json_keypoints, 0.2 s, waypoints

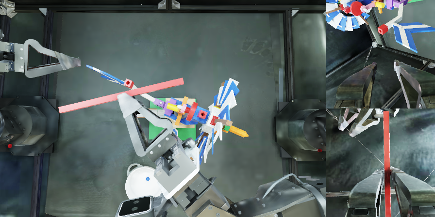R 35 48 437, 71 70 7, -8 -1 100, 7. L 112 163 361, 1 -81 -58, 31 56 -77, 25. Camera 2 -4 694, 9 2 -100, 1 -100 -2
{"right": {"points": [-50.4, -36.0, 428.8, 36.4, 47.8, 423.5, 34.1, 47.4, 450.9]}, "left": {"points": [110.9, 260.3, 431.5, 118.8, 175.5, 344.0, 104.9, 150.3, 378.8]}}

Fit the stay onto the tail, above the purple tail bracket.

{"right": {"points": [-53.5, -25.8, 412.7, 40.6, 49.2, 408.9, 39.1, 49.5, 428.8]}, "left": {"points": [111.3, 260.2, 432.2, 119.3, 175.7, 344.4, 105.4, 150.5, 379.1]}}
